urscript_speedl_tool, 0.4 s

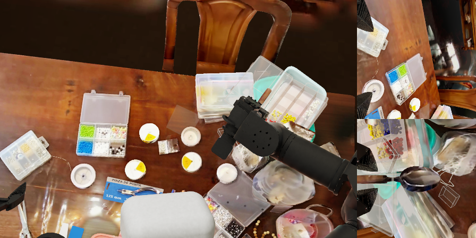R 227 1364 556, 29 84 45, -81 -4 59, 27. L -453 1345 352, 39 59 71, 88 -2 -48, 92. Camera 1565, 0 93 36, 100 0 0

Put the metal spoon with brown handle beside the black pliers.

speedl(in_tool([0.000, 0.001, 0.001, 0.00, 0.01, 0.00]), a=5) # right
rq_move(255) # right
speedl(in_tool([0.000, 0.000, 0.000, 0.00, 0.00, 0.00]), a=5) # left
rq_move(0) # left
